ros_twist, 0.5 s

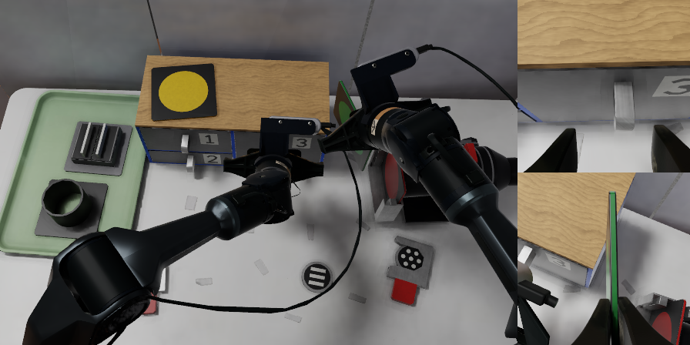R 410 -145 285, 60 15 -79, 38 -92 11, 4. L 423 -21 140, 68 -3 -73, -3 -100 1, 41. Camera -17 -7 956, 44 1 -90, 3 -100 0

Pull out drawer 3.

right_twist: {linear: {x: -0.017, y: -0.036, z: 0.016}, angular: {x: 0.09, y: 0.22, z: -0.53}}
right_gripper: {position: 0.000}
left_twist: {linear: {x: 0.042, y: -0.004, z: -0.046}, angular: {x: 0.00, y: -0.01, z: -0.01}}
left_gripper: {position: 0.040}
